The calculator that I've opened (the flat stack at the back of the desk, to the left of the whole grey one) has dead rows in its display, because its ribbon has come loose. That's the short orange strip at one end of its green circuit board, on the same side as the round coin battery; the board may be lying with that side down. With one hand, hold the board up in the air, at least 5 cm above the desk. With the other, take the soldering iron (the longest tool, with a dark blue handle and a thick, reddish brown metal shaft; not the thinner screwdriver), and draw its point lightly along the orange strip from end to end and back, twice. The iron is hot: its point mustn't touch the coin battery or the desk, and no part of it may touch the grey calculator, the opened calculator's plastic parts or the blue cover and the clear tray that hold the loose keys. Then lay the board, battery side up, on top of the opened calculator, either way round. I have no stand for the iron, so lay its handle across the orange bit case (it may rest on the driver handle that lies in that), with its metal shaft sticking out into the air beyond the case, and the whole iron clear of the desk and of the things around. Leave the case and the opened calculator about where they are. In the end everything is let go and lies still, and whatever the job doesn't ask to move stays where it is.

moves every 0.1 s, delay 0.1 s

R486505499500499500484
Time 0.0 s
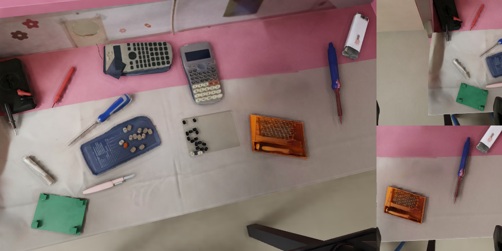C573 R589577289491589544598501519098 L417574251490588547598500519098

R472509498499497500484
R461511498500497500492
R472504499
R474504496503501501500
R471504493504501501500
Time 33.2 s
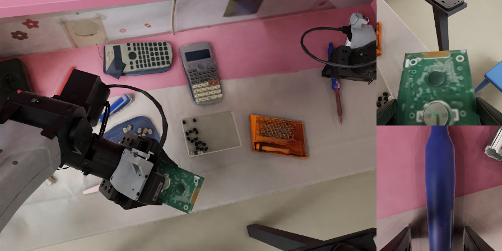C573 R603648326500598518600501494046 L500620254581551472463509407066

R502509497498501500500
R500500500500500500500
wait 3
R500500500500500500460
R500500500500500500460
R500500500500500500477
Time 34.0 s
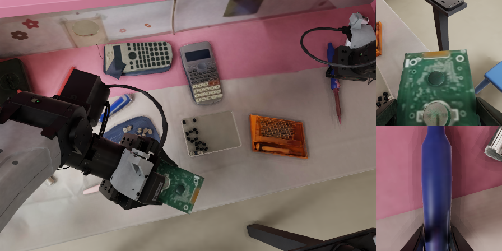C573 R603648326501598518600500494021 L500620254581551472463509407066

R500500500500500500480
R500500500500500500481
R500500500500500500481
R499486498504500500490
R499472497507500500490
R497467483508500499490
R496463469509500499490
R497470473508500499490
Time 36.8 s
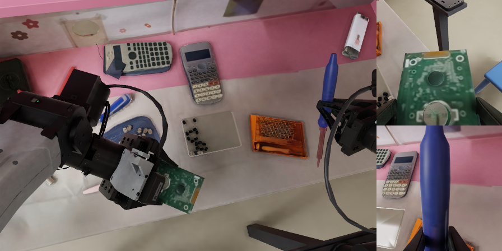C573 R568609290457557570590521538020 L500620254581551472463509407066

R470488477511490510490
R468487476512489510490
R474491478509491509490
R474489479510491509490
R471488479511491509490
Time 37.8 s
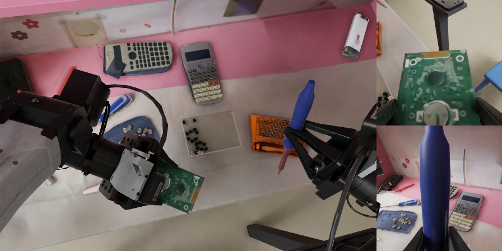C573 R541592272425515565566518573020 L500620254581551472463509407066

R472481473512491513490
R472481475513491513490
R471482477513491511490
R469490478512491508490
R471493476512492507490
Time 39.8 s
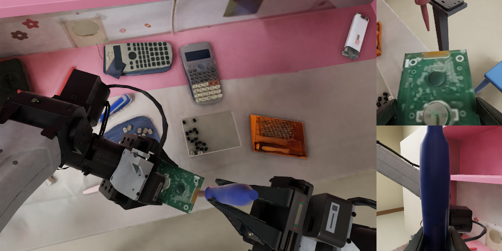C573 R511578249410472535536500593020 L500620254581551472463509407066

R505504494
R505504495
R505504495
R505504495
R505504495
R505504495
R505504495
R505504495
R505504495
R505504495
R504502496
R504501496
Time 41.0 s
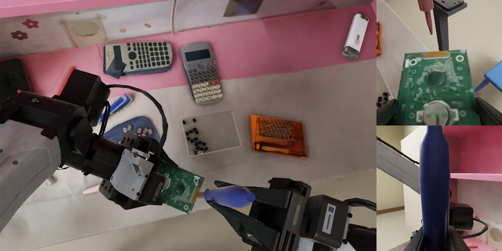C573 R511578249410472534536500593020 L500620254581551472463509407066

R504501496
R504501496
R504501496
R504501496
R504499497
R503497498
R502497499
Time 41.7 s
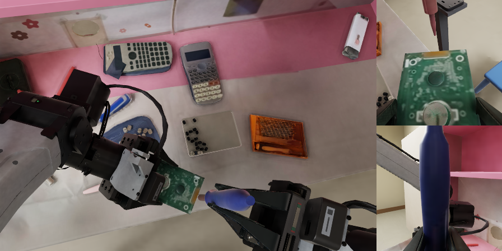C573 R512579248410473534535500594020 L500620254581551472463509407066

R502498499
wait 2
R499502499499499499490
R498504498
R496507498499499497490 L500500499
R495509498499499497490 L501500499
R494510498498499496490
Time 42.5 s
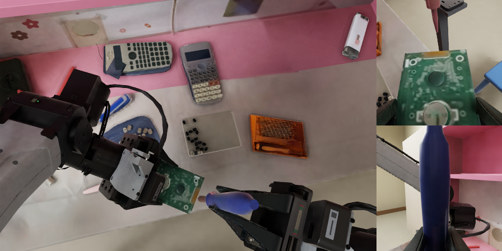C573 R512579248410472533535500594020 L500620254581551472463509407066

R493512498498498496490
R493512498498498496490
R493512497498498496490 L502500498
R493509494499497497490 L502500498500501500490
R494509496499498497490 L501500497
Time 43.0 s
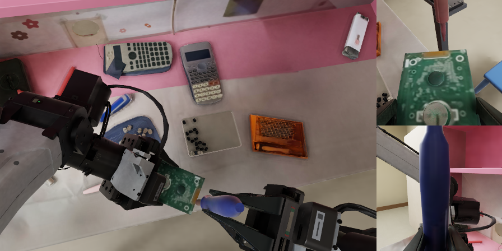C573 R510581246409475532533500594020 L501620254581551472463508408066

R495509499499499497490
R496508500499499497490
R496508500499499497490
R496508501499499497490 L500500500
R496509501499499497490
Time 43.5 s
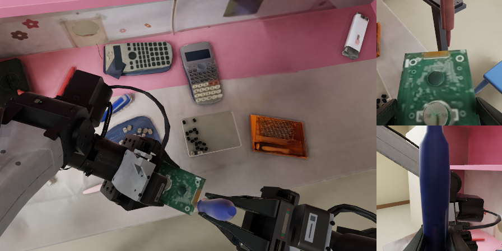C573 R509583246408477531532500595020 L501620254581551472463508408066

R496510501499500497490
R496509501499500497490 L499500500
R496509501499500497490
R497508501
R497508501499500497490
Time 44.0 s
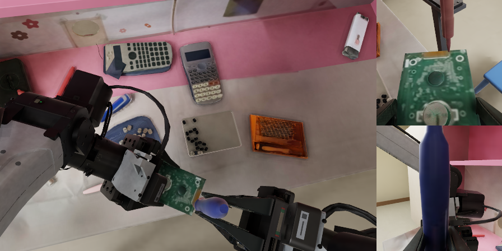C573 R509585246407479532532500595020 L501620254581551472462508408066

R497508501499500497490
R497508501
R496509501499500497490 L499500501
R496511501499500496490
R500500500500500500490 L500500500
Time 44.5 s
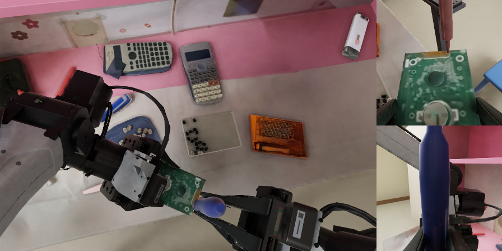C573 R508586246407480532532500595020 L501621254581552471462509408066

R500500500 L500500500
hold
hold
hold
hold
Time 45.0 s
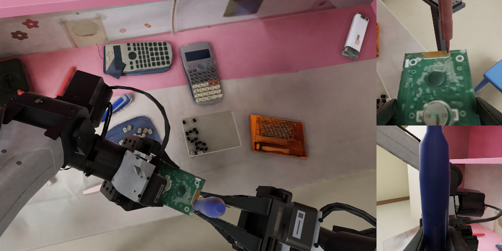C573 R508586246407480532532500595020 L501621254581551471462509408066

R498503497500499499490
R497505495499498498490 L500500499
R497506494499498498490 L501500499
R497507495499498498490
R496509497499498497490 L500500498499501501490
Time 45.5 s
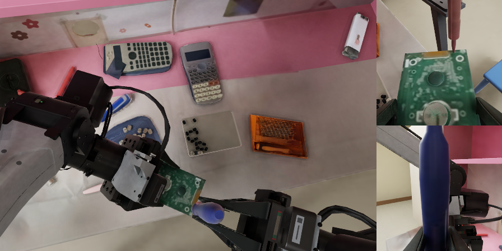C573 R508586244407480530530500595020 L501621254581551471462509408066

R497509501499500497490 L500500498
R499509503499501497490
R500508506499502497490
R501508509499502497490
R502507511499503497490 L501499501
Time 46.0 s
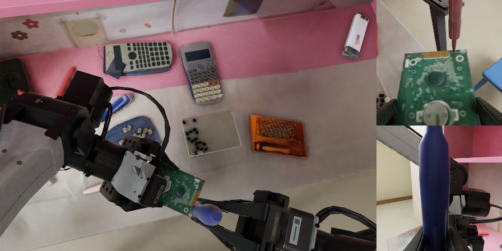C573 R507586244407480530530500595020 L500621253580552471461508408066

R502507512499504497490 L501499502
R502507511499503497490 L501499501
R502507512499503498490
R503507513499504498490 L501498501501499499490
R503507513499504497490 L501498501
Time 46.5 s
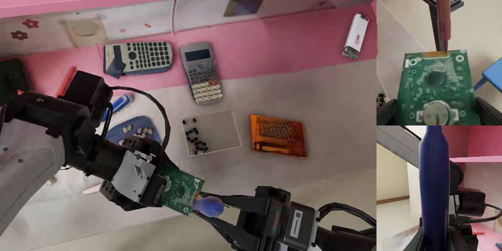C573 R508586246407480532533500594020 L500621253580552470461508408066

R504506513499504497490 L500498501
R504506514499504498490 L500498500
R503505512499504498490 L500498500
R503506511499504498490 L500498500
R504506512499504498490 L500498500
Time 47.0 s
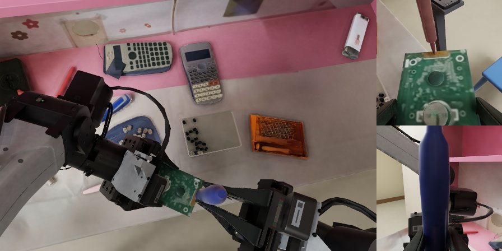C573 R509587249408481535536500593020 L500621253580552471461508408066

R505506515499505498490 L500498501
R505506516499505498490 L500498501
R504506513499504498490 L500498501
R504506511499504498490 L499498501
R504506511499503498490 L499498501
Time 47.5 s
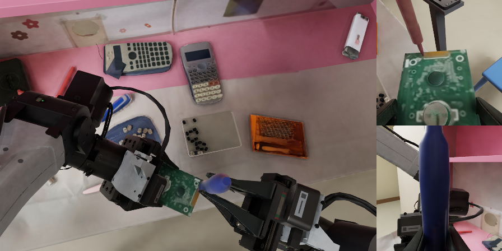C573 R510586252410480538539500592020 L500621253580552471461508408066

R502506509499503498490 L500498501
R501506505499501498490
R499506501
R497506498499499497490
R497506496499498497490 L500498500
R497506497499498498490
R496506494499497498490
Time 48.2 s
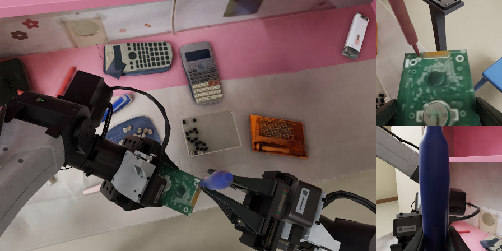C573 R511586253410480539540500592020 L500621253580552471461508408066

R495506492499497498490
R494506490499496498490 L501498499
R495507491499496497490 L501498499
R495507493499497497490 L501499498
R495507492499497498490 L500499498
